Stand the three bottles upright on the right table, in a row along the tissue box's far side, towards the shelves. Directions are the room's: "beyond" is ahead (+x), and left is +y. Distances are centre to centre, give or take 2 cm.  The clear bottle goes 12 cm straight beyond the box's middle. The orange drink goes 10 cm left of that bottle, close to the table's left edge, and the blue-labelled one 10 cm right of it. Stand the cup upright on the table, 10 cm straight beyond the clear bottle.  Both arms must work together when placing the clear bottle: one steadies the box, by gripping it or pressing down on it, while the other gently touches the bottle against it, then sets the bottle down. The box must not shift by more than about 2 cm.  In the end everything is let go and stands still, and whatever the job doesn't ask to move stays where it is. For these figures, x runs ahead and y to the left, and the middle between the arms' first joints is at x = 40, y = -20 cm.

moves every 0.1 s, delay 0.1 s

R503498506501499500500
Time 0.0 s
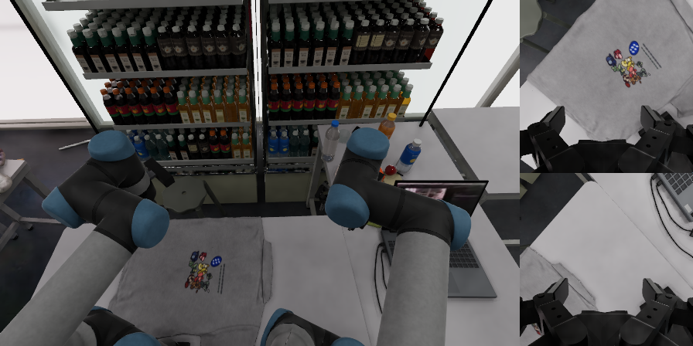C550 R550667346498600501573502432085 L423667347499600501574502433085

R510491522503497500500
R522482546506495499500
R534475570508492498500
R546472590511489497500
R557472605513487496500
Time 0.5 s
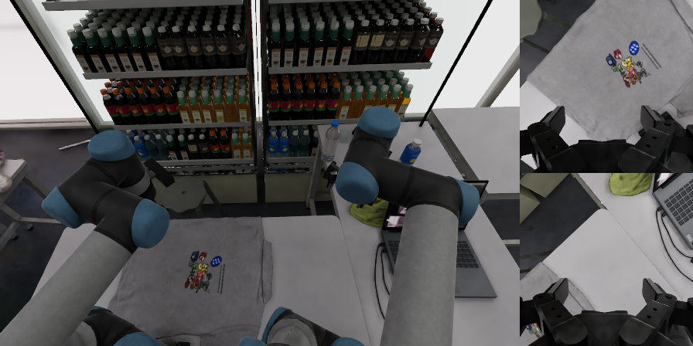C550 R559660365500600509578506438085 L423667347499600501574502433085

R566476615514486495500
R573482620514485494500
R576491619514484493500
R577499612513485491500
R574507602512486491500
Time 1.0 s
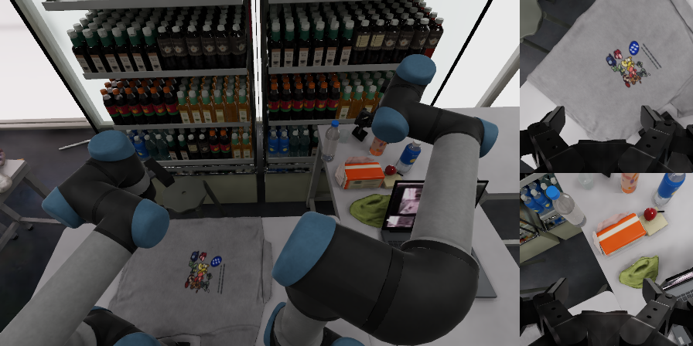C550 R592650416505595531591508460085 L423667347499600501574502433085

R567512588511488491500
R557515572509490492500
R544514552507492494500
R528511531504495496500
R512506513501498499500
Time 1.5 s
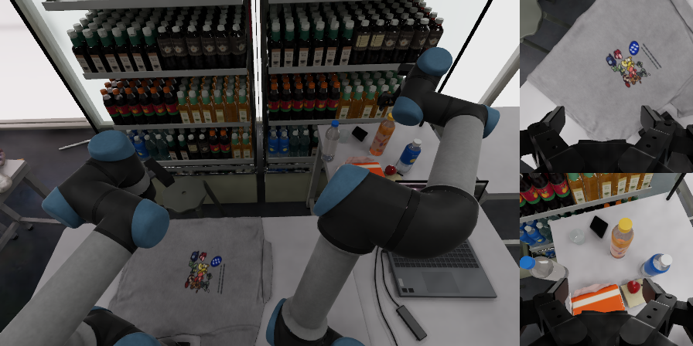C550 R619655450511588547597501476085 L423667347499600501574502433085

R503503503
R500502500
R500503500
R500503500
R500502500
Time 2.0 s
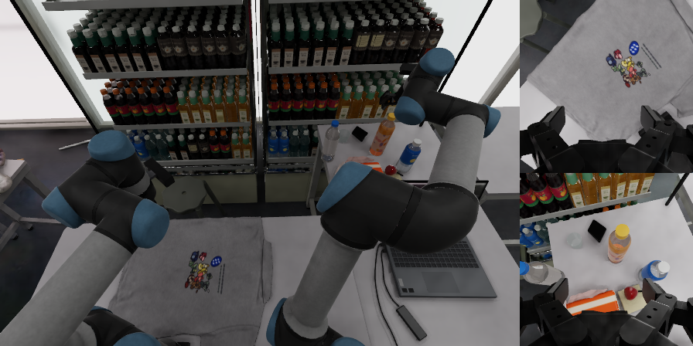C550 R621655452511588547597500477085 L423667347499600501574502433085

hold
hold
R500504505
R499514520499498500500
R498528541498497500500
R494543560497495500500
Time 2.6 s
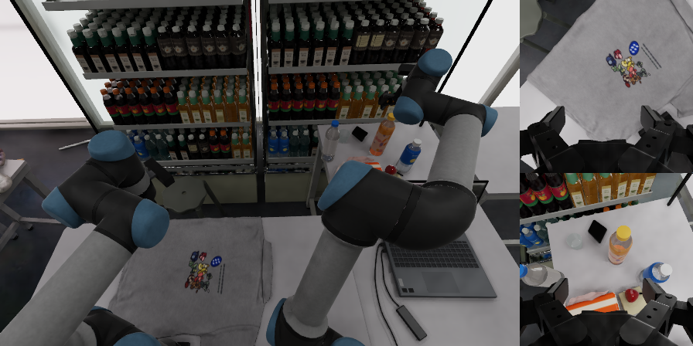C550 R622658456510588546598500478085 L423667347499600501574502433085

R489558571497495501500
R481572576496494501500
R474583575496494501500
R468588568495493500500
R465589557496494500500
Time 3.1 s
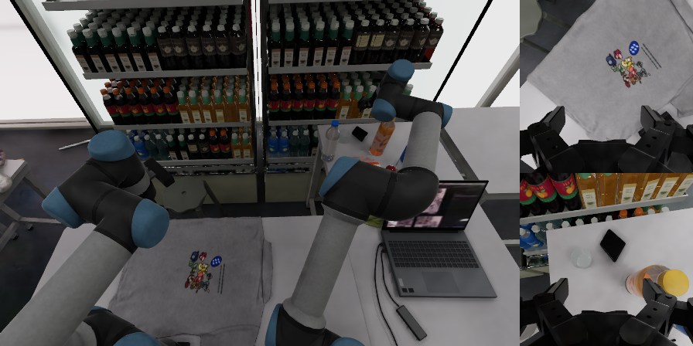C550 R615688489505590542599500487085 L423667347499600501574502433085

R465581544496495500500
R470565530497496500500
R479541517498497500500
R490519507
R497505502
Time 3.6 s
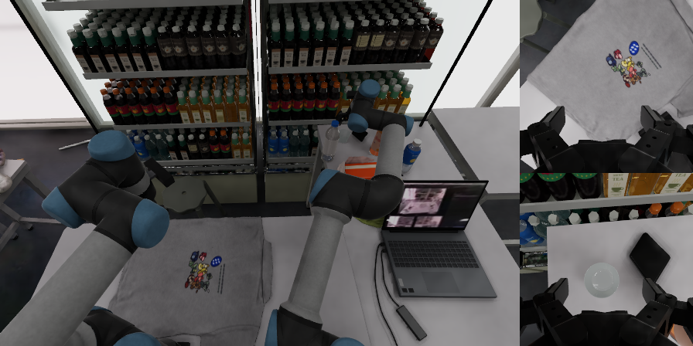C550 R603717505503592538600500494085 L423667347499600501574502433085

hold
hold
hold
R499507500
R498512501
R498516502
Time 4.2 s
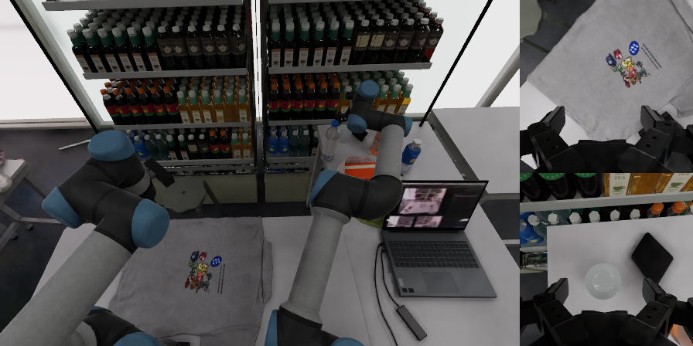C550 R603719505502592538600500494085 L423667347499600501574502433085

R499516502
R499515502
R499513502
R499512502
R499511501
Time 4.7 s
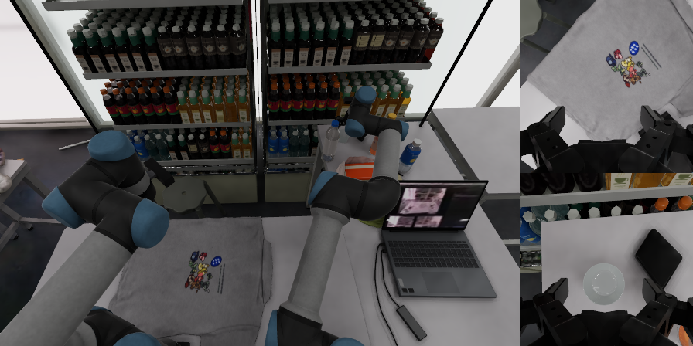C550 R603725506502592538600500494085 L423667347499600501574502433085

R499509501
R499509501
R499508502
R499506501
R499505501
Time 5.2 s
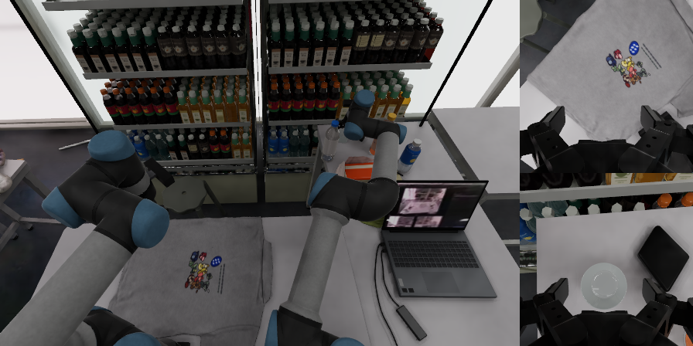C550 R603729507502592538600500494085 L423667347499600501574502433085

R499505501
R499504502
R499504501
R500503501
R500503501
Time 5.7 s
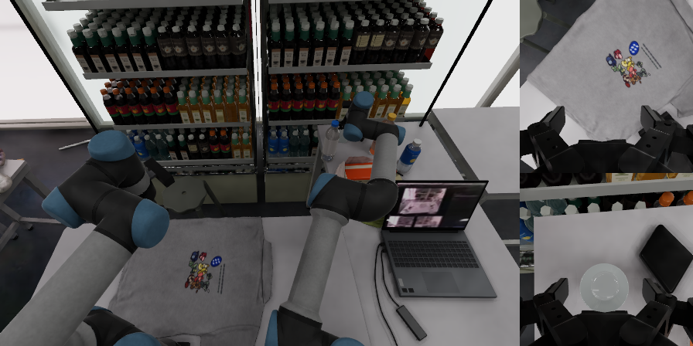C550 R602732507502592538600500494085 L423667347499600501574502433085

R500502501
R499503501
R499503500
R499503501
R500503500
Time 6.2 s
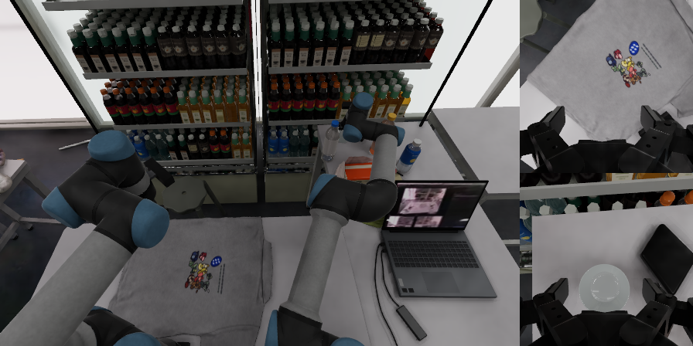C550 R602733507502592538600500494085 L423667347499600501574502433085

R500501501
R500502500
R500502501
R500503501
R500503501
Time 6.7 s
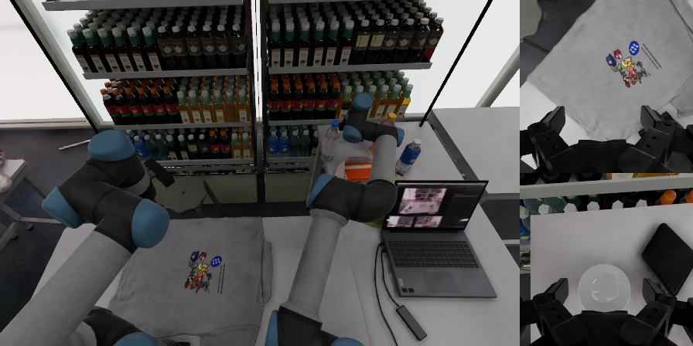C550 R602734508502592538600500494085 L423667347499600501574502433085

R500503500
hold
hold
hold
hold
R499500500500500500460
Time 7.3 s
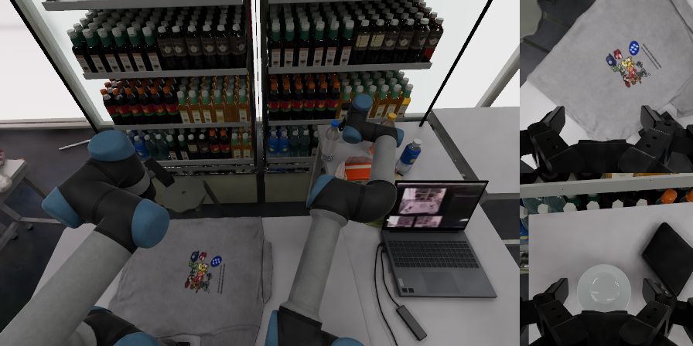C550 R602735508502592538600500494085 L423667347499600501574502433085

R499500500500500500460
R500500500500500500460
R500499500500500500460
R500499500500500500460
R500499500500500500460
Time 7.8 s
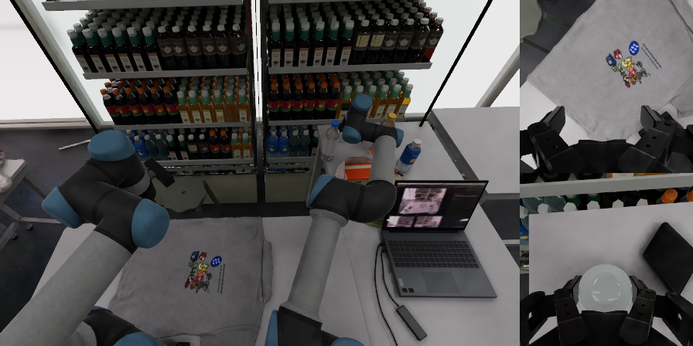C550 R602735508502592538600500494053 L423667347499600501574502433085

R500499500500500500460
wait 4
R502494498
R503488496500502500490
R503488496
R504491494500503500490
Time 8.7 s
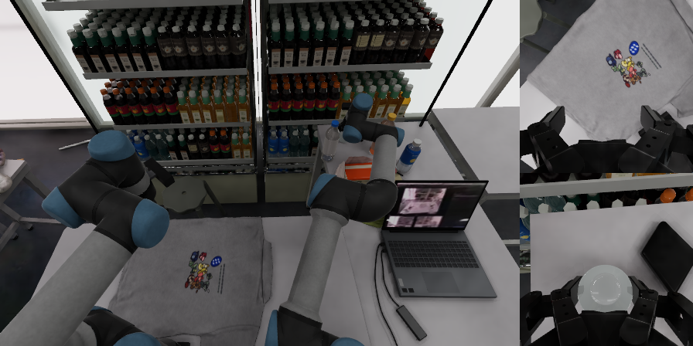C550 R603733507503593538600500493053 L423667347499600501574502433085

R506493492500503500490
R508493489500504500490
R508492491501504500490
R507494493
R507496494501503500490
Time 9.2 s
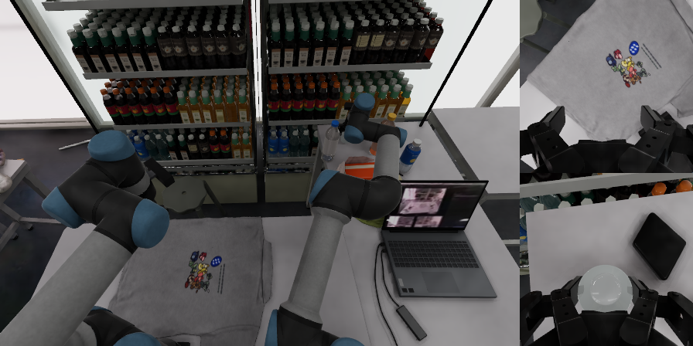C550 R604731503504593537599500488053 L423667347499600501574502433085

R507498493
R506499493500503500490
R506498493
R506499494500503500490
R505499495
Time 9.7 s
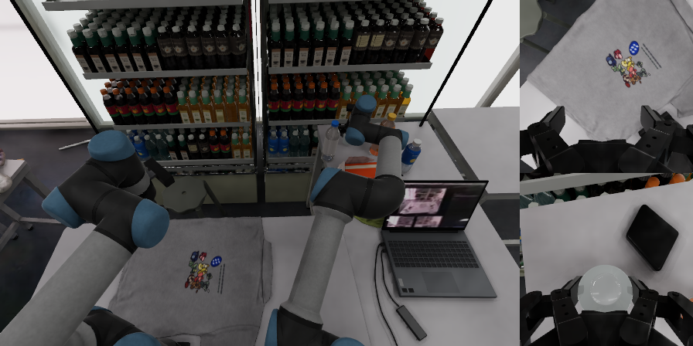C550 R606732500505593537599500485053 L423667347499600501574502433085

R505498496501502499490
R505498496
R504497497
R503499498500501500490
R503499498
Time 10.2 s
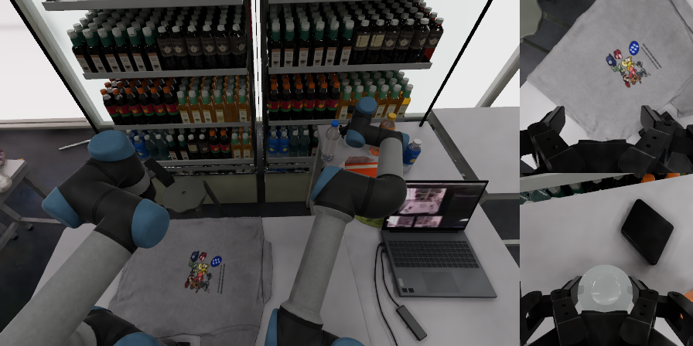C550 R607732498507593537599500483053 L423667347499600501574502433085

R503500498
R503501498
R503500499
R503501499501501500490
R503500499
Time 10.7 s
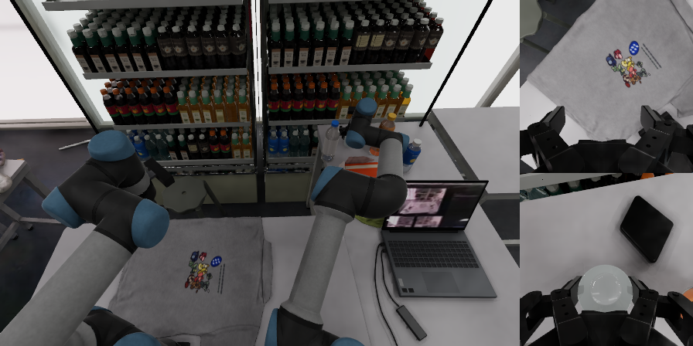C550 R607733498507593537598500482053 L423667347499600501574502433085

R503500498
R503499498
R503500499
R502500499
R502500499
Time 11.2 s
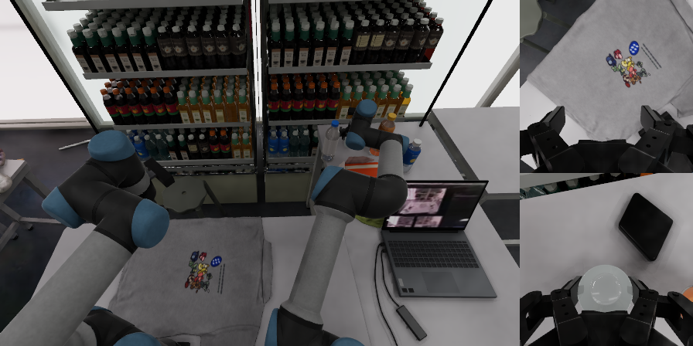C550 R608735497507592537598500481053 L423667347499600501574502433085

R502501499
R503500500
R502500500
R502500500
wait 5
R500501500500501500520
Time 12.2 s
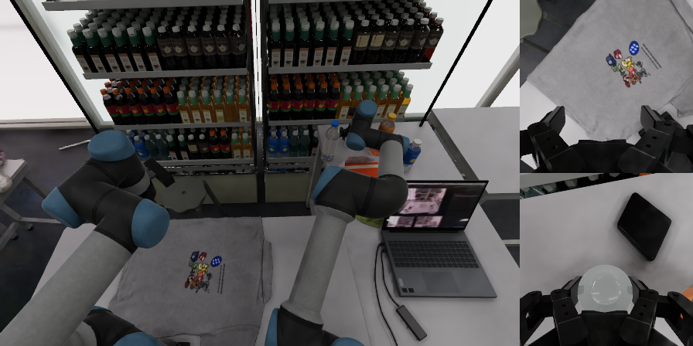C550 R608735497507592538598500481053 L423667347499600501574502433085

R500502500500501500520
R500502500500501500520
R500502499499500500514
R499496498
R499491497
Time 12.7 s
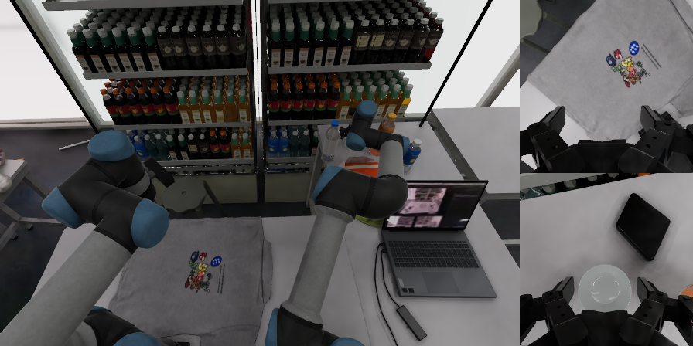C550 R608735497507592538598500481073 L423667347499600501574502433085

R499485497
R499483497
R499484497
R500490498
R500495498
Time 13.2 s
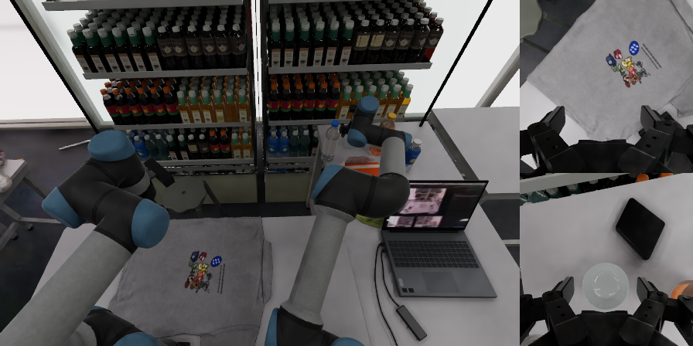C550 R608729496507593537598500481073 L423667347499600501574502433085

R500497499
R500497499
R500496500
R500497500
R500497500
R500497500
R500497500
R500497500
